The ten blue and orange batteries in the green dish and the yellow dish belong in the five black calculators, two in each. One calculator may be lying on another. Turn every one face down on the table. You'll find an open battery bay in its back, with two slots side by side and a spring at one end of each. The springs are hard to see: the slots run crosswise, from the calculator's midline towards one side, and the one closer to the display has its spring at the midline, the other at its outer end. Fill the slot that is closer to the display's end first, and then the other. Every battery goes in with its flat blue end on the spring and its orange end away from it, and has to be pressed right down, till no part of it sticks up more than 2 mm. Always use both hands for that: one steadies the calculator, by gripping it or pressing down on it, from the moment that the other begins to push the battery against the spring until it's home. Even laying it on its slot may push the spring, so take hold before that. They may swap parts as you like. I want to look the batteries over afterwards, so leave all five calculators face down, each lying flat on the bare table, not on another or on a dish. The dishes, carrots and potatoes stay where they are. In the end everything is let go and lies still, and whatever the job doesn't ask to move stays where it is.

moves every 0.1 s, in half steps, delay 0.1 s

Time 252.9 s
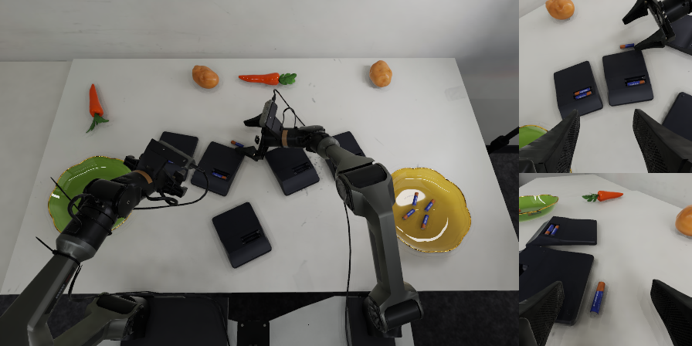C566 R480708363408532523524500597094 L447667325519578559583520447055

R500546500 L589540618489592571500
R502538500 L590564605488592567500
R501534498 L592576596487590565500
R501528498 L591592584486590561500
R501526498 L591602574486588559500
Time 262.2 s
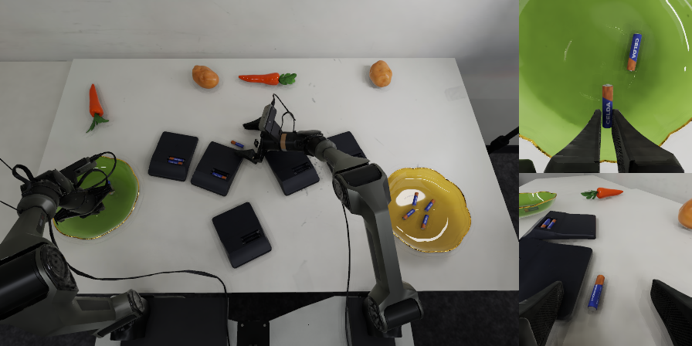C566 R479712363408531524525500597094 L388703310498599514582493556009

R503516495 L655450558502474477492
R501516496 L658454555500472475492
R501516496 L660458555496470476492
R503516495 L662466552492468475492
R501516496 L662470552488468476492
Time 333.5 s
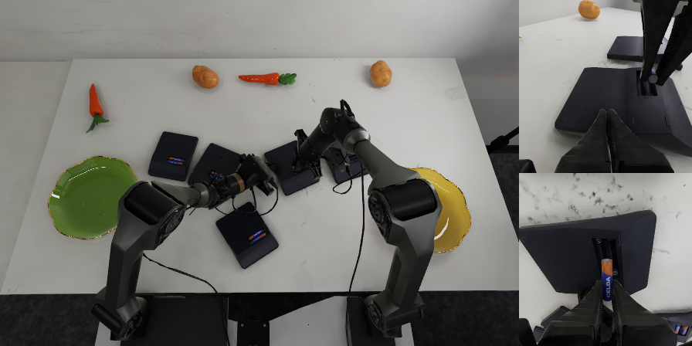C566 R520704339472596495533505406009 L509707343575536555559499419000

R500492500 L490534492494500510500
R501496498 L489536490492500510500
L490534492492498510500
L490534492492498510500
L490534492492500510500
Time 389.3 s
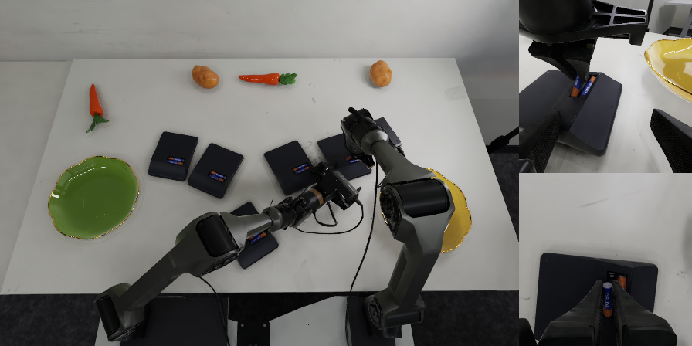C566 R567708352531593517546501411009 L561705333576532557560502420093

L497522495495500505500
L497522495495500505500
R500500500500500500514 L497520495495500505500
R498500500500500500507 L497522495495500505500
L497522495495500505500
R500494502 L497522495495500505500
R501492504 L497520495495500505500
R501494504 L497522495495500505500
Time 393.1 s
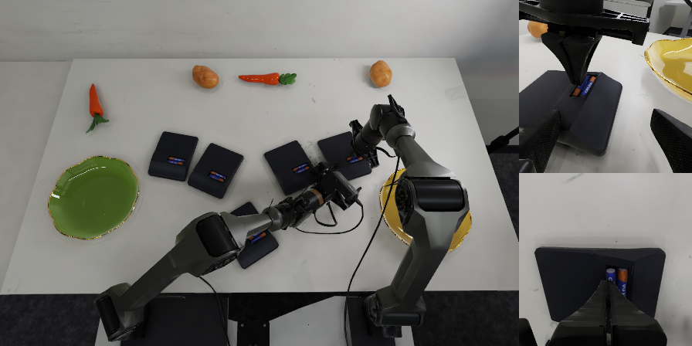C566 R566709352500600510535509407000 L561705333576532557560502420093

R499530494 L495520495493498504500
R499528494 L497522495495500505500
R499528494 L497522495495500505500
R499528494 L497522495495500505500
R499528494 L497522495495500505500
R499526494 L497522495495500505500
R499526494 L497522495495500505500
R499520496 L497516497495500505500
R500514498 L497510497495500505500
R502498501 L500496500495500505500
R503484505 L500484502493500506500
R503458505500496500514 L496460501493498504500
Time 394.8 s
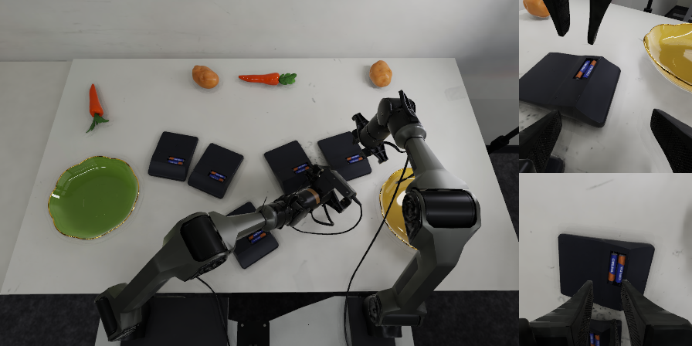C566 R565694349500598518549515414035 L554702328571548552560498420093

R506392391560402460533 L396332489505498497500
R505404381565398449523 L396346489505498495500
R507430381565402440530 L375352480505496497500
R506448383563408437519 L357352472503496497500
R505468412550430446516 L348360470503494497500
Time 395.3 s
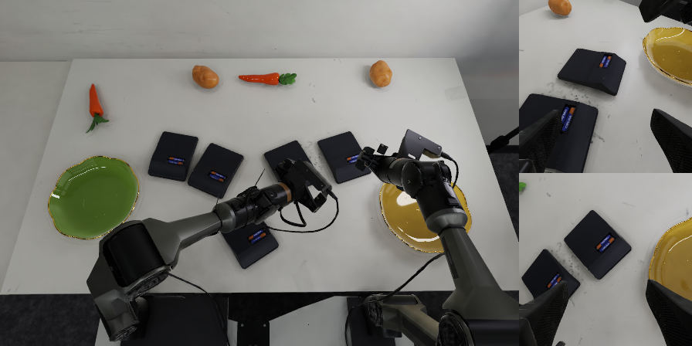C566 R565675322501584555594518471088 L530683322566557550562497422093

R503480437539450457508 L351372471503494495500
R503486472523474478500 L352394469504494493500
R504490493514490490500 L352408469505490495500
R503490503507498496500 L350426470506484499505
R503492505506500499500 L346440471507478502505
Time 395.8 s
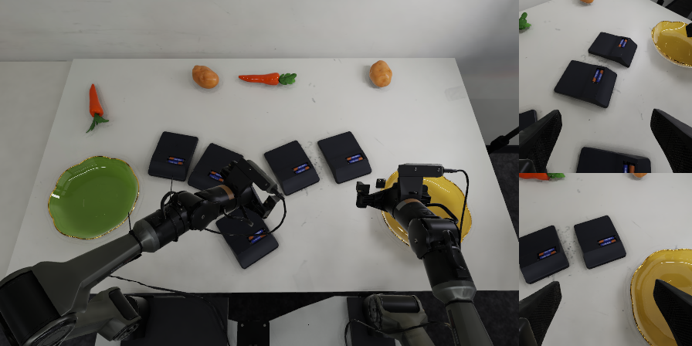C566 R565673311500572570600499501100 L498669313560563549568492427094

R503492505 L344458471506474507500
R503492505 L342472472506470509500
R503494505 L355482474504468509500
R503496503 L366488476504468509500
L402484486508474506500
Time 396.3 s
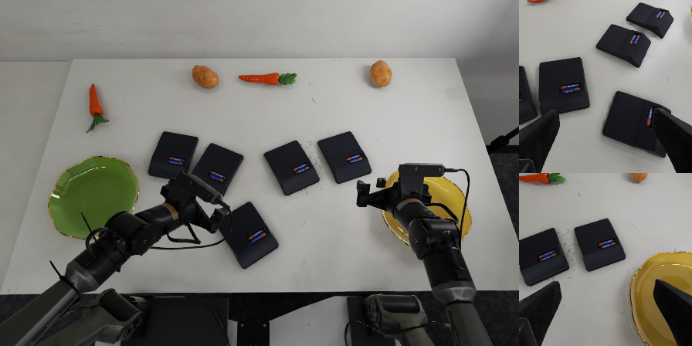C566 R566672311500570571600499501100 L465671304543573554581495442097

L429478495512480505500
L465468507515490500500
L485460514518496498500
L498456517519500495500
L502454516519502495500
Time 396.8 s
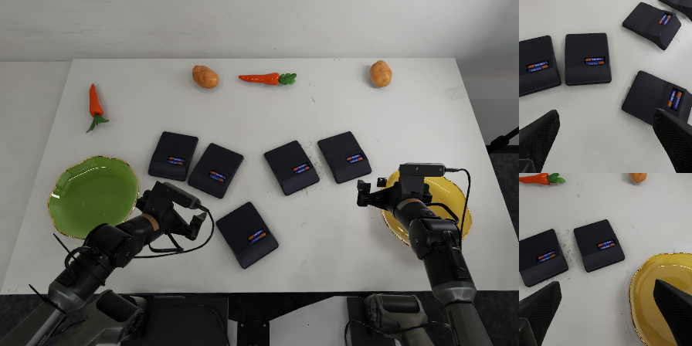C566 R566672312500570571600498501100 L453675301532577555588498452097

L502454516519502495500
L502454518519502495500
L502460516517502496500
L504468516514502497500
L505476513510500498500
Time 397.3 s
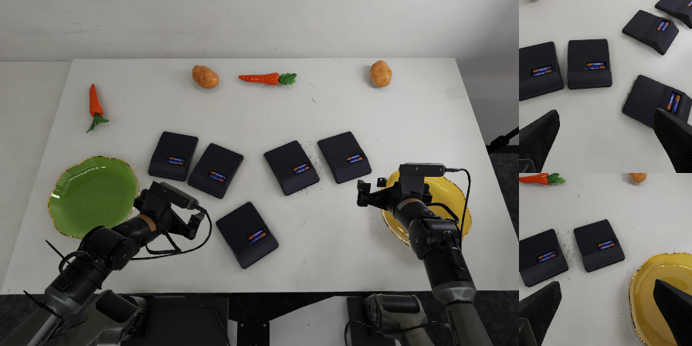C566 R566672312500570571600498501100 L453671302533574559587499452097

L504486507506500499500
L503494503
hold
hold
hold
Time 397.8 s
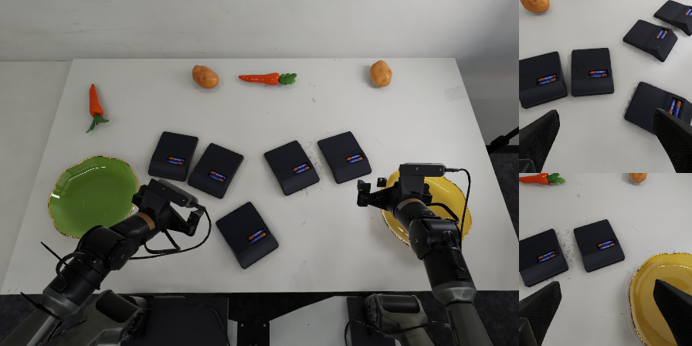C566 R566672312500570571600498501100 L453669303533572561587501451097

hold
hold
hold
hold
hold
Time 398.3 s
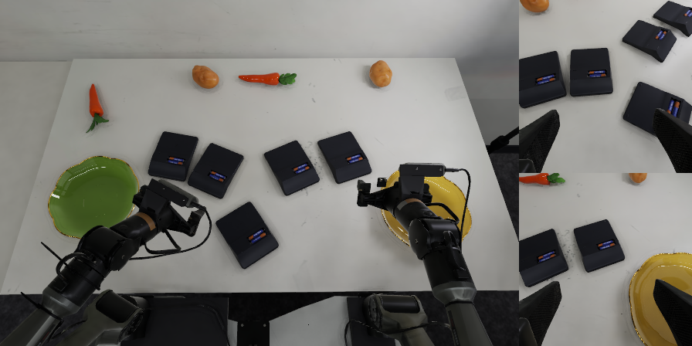C566 R566672312500570571600498501100 L454669303534572561588500452097

hold
hold
hold
hold
hold
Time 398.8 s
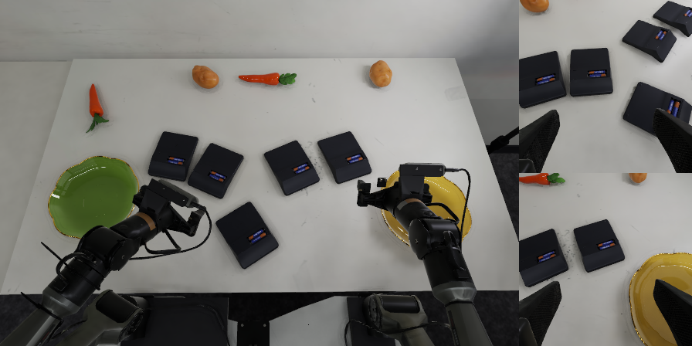C566 R566672312500570571600498501100 L454669303534572561588500452097

hold
hold
hold
hold
hold
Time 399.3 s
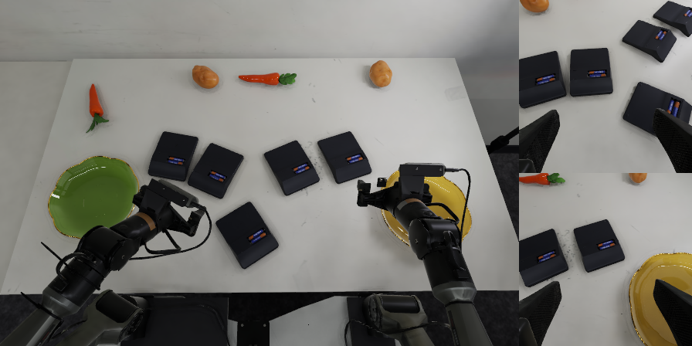C566 R566672312500570571600498501100 L454669303534572561588500452097

done
